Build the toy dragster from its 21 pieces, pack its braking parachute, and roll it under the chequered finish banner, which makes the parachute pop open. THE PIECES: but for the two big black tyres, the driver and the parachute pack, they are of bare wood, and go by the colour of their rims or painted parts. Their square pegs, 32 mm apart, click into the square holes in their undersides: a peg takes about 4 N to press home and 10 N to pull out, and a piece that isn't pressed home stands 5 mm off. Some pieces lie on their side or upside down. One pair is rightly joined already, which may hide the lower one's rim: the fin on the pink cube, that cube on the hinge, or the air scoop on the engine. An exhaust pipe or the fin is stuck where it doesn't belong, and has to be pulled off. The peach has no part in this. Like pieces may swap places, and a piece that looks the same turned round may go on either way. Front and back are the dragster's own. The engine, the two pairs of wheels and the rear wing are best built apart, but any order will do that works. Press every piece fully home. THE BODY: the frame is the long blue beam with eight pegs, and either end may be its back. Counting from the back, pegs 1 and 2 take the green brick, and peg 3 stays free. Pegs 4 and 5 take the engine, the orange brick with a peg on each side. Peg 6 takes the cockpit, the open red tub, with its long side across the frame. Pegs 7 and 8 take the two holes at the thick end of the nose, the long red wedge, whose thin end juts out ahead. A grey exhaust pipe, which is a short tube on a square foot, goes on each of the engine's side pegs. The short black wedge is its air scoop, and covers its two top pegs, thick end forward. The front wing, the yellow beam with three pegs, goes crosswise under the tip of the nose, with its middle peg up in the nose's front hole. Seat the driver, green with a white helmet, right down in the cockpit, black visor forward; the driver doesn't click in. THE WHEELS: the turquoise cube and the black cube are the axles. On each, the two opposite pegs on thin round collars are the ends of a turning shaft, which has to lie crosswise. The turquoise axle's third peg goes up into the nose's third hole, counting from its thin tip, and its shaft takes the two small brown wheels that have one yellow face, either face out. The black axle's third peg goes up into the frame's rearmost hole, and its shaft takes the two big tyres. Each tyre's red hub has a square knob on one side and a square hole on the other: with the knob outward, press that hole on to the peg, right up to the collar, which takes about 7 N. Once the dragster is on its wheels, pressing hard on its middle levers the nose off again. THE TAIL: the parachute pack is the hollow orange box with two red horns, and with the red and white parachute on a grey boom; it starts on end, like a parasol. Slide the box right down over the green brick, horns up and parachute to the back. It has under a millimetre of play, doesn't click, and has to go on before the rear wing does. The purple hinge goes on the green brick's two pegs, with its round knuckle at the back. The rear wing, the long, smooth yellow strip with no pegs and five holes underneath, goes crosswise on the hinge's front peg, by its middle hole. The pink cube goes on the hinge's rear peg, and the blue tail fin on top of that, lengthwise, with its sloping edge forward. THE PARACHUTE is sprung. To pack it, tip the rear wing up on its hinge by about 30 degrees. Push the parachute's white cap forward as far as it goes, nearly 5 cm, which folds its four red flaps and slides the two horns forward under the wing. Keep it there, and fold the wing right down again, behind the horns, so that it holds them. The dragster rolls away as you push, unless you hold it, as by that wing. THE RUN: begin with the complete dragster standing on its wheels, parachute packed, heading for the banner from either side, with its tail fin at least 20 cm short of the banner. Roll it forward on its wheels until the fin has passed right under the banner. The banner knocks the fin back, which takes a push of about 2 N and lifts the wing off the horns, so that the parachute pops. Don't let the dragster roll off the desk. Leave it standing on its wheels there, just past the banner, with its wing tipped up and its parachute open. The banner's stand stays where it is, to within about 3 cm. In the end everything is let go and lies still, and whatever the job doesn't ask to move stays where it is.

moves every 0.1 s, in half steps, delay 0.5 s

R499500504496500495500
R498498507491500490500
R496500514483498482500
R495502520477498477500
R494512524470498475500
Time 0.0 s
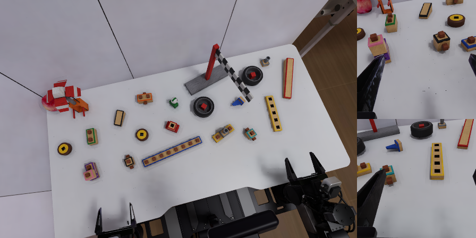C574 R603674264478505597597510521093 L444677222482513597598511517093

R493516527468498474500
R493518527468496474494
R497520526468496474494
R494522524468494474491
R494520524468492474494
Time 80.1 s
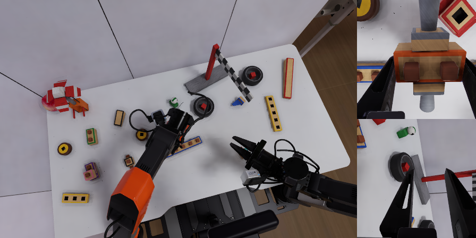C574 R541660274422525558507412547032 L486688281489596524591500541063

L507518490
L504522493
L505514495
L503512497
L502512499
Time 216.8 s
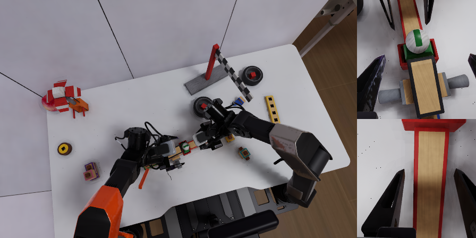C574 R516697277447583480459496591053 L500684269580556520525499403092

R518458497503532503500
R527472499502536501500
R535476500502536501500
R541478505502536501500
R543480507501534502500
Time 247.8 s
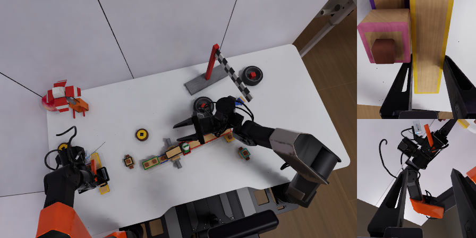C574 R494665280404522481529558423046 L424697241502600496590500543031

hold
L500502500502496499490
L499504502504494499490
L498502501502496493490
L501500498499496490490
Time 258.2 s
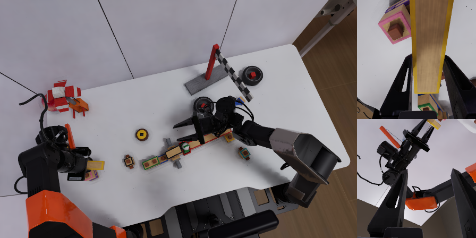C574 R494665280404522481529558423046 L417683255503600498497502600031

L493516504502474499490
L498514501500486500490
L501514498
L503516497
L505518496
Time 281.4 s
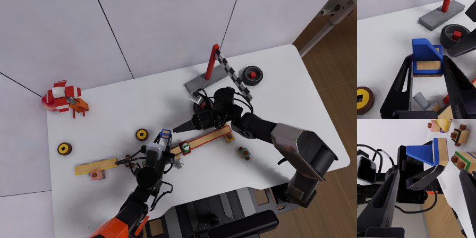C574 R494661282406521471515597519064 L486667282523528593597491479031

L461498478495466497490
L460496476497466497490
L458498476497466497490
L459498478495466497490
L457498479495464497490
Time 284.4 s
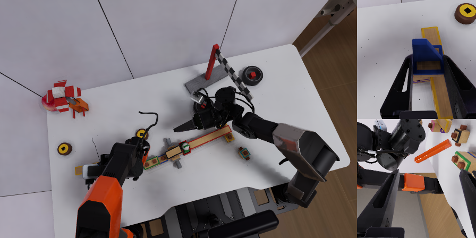C574 R494660282406520472515597520064 L420677248414551491488498599031

L500518500
L498518501
L498516499
L498512499
L499506498
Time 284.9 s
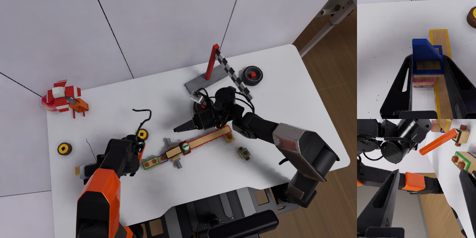C574 R494660282406520472515597520064 L418680246416551483480499598031

hold
hold
hold
hold
L499504496499498498490
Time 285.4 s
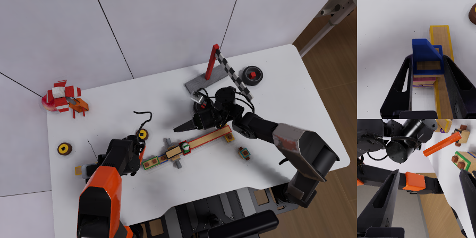C574 R494660282406520472515597520064 L418682246416551483479499598031

L498506492499496498490
L498508494
L499508498
L500510500
L500510500
L499508498
L500508500
L500512500
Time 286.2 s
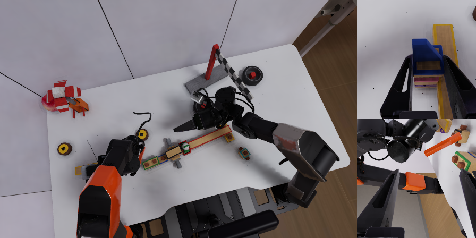C574 R494660282406520472515597520064 L418683245416552481478500598031

L502514499499500498490
L502514499
L504514499
L504514499
L504514501
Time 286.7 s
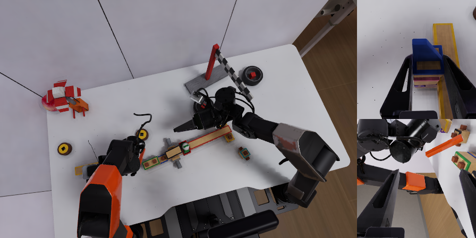C574 R494660282406520472515597520064 L417684245416551481478500598031

L504514501
L504514499
L504514499
L504514501
L504514501
L504514499
L504514501
L504514501
L504514499
L506514500
L511514501
L510514499
L510514499
L510512499
L506502498
L506502500
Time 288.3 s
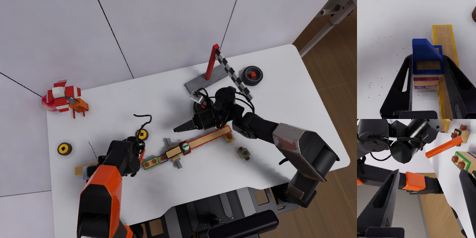C574 R494660282406520472515597520064 L417684245415550482479499598031

L504504501
L504504501
L504504499
L504504501
L504502499
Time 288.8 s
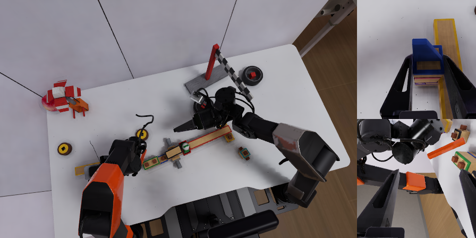C574 R494660282406520472515597520064 L418686245416551481478499598031

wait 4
L502506499
L502512499
L502516499
L504520499499498496490
L503518497
L503516497
L503514497
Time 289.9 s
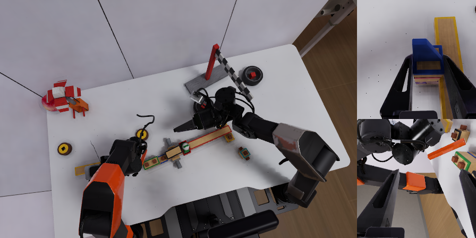C574 R494660282406520472515597520064 L419686245416551481478500598031

L505514496
L506514498
L503514497
L503514497
L503514497
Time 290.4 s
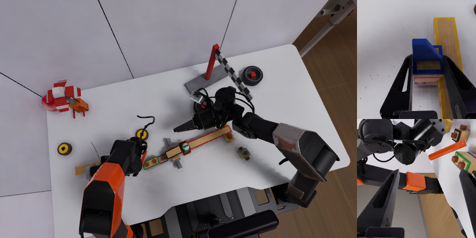C574 R494660282406520472515597520064 L419686245416551482478499598031

L505514496
L503514497
L503514497
L503514497
L505514496
L499504498499498498490
L493496498500498500490
L495492497
L496488499
L496490499
L496494501
L496496499
L496496499
L496496499
L496496499
L498496499
L498498501
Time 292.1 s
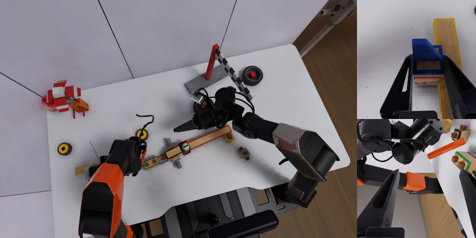C574 R494660282406520472515597520064 L419686245416551481478499597031

hold
L500506500
L500514500498500499490
L502514499
L504518499
L506520500
L504516499503498497490
L502510499510496497490
L502510499504498493490
L502510499497502490490
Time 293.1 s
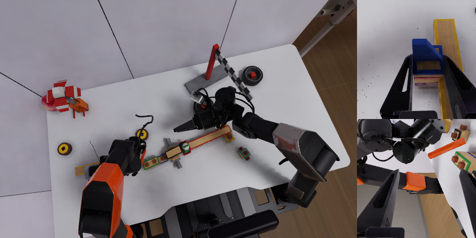C574 R494660282406520472515597520064 L418686245416551481478500597031

L505510503495502495490
L507510502492500502490
L506510500495498504490
L504510499499498504490
L504510499502498499490
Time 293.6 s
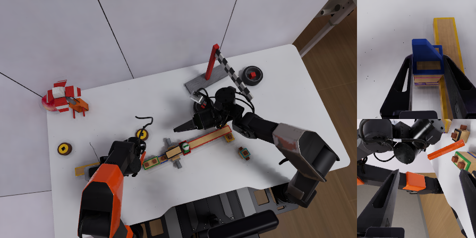C574 R494660282406520472515597520064 L418687245417552482478499598031

L502510499501500496490
L502510499
L502510499
L502510499
L502508499
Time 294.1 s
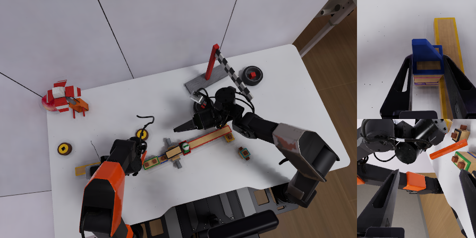C574 R494660282406520472515597520064 L418687245416550481477500597031

L502510499
L502510499
L502510499
L502510499
L502510499
L502508499
L502508499
L502510499
L502510499
R510504499503504495500 L500502500
R520506498504510493500 L498496499502498501490
R537506490510514485500 L498498499502498501523
R549506482516516481500 L498498499500500500523
R558502476517516479500 L498498501500500500519
R563502472518516476500
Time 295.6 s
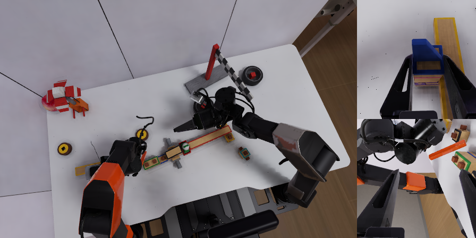C574 R495661282406521472516597520064 L418687245416551481478500598031

R564504468520514474495 L514490504
R561504466520512476495 L531484508498502501500
R561506466522510475495 L541478513
R563510466522508473500 L542476515
R563512466522504473500 L526484511
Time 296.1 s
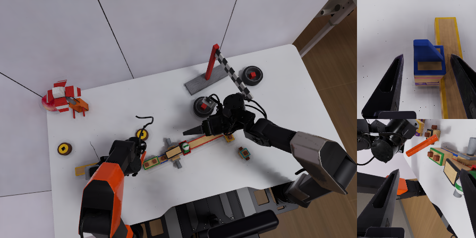C574 R505666280409539488535590526064 L418687245416551481477499597052

R564514468522504473500 L513492509
R566518469521502471495 L503496503
R566518469521500471500 L503496503
R567520473519500472500 L501498502
R567522473519500472500
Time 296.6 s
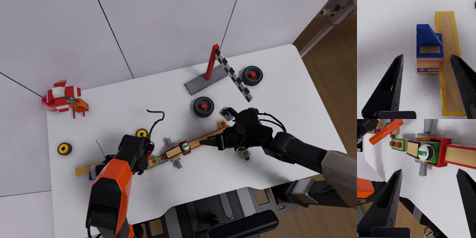C574 R521671275421561507559572536058 L425684246416551480477500597052

R543512482512498484500
R541514482512496484500
R556522486518498476500
R543518484512496482500
R544516486510494483500
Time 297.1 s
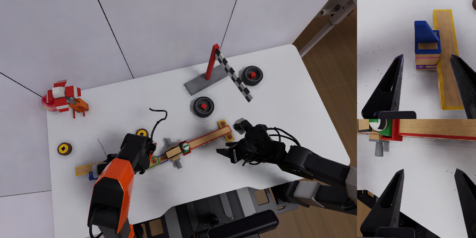C574 R537677270441578522577547544054 L426683246416551480477500597052

R550520492515496479500
R547522489512498482500
R537518490508496485500
R533514493509496487500
R530514496509496487500
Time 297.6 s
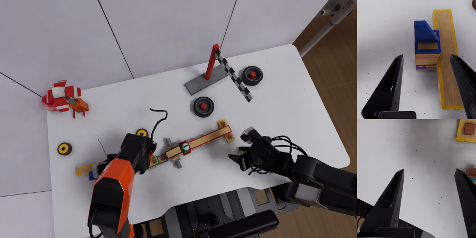C574 R549682267454584530583527549054 L426683246416551480477500597052

R526510495507496490500
R519508495504498493500
R513506496503498495500
R512506497505498495500
R514506498505498495500
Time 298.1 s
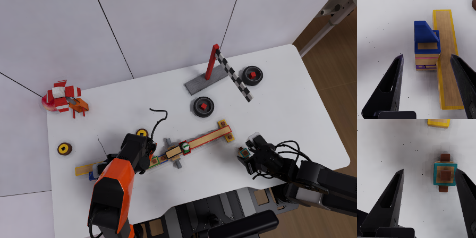C574 R559687266466586537584511553054 L426683246416551480477500597052

R512506499505498495500
R513506501505498495500
R508504498
R504502499
hold
